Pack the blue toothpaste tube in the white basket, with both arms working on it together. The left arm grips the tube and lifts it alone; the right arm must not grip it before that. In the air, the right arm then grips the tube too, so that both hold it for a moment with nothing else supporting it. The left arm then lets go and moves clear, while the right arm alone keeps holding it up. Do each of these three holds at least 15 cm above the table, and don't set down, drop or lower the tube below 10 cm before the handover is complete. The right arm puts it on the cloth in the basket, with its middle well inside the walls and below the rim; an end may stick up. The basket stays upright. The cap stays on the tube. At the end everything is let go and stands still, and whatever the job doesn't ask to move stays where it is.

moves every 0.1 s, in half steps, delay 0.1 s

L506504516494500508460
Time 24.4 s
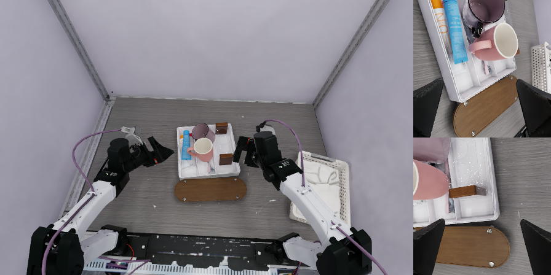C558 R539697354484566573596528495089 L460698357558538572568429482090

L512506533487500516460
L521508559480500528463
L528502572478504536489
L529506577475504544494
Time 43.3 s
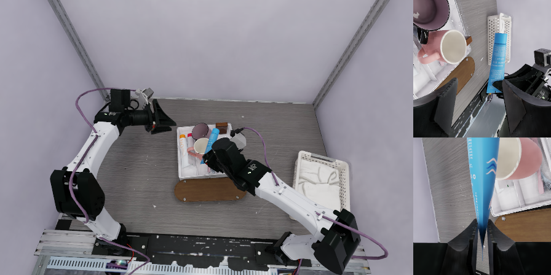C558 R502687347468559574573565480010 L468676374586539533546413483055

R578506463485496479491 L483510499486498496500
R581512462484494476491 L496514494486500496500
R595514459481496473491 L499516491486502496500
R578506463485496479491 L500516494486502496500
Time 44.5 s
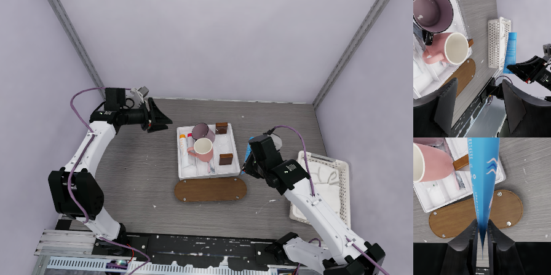C558 R539690338492577563589534470010 L465675375585539535547413484055

R569486464490494483491 L500516494486500496500
R572486463489492480491 L500516494486500496500
R585486462487494479491 L500516494486500496500
R568484466490494483491 L500516494486500496500
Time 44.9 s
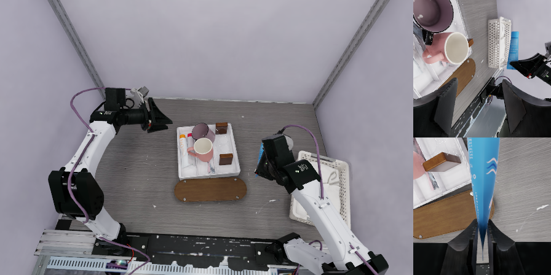C558 R551690335501581559592523468010 L465675375585539535547413484055

R567486465490494483491 L500516494486500496500
R569488464488492482491 L500516496488500497500
R583488463487494479491 L500512496490500498500
R568486468490496483491 L499508497494500500500
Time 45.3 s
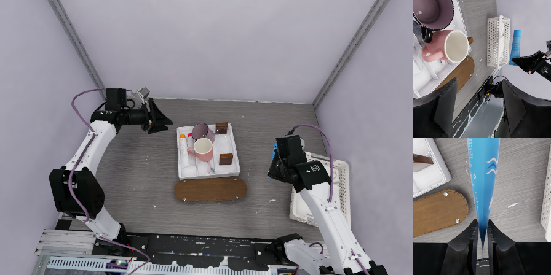C558 R563690332509583555594511467010 L465676375586539534546412486055

R564486466490492483491 L499504497
R566486467489492480491 L499502497
R582486465488494478491
R565488469490494483491
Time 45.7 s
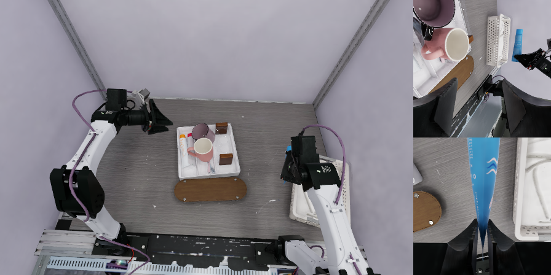C558 R575691329518585550594500467010 L465677375586540533546412488055

R565492469489494480491
R570496468490492478491
R584504466487496473491
R569506470488496478491
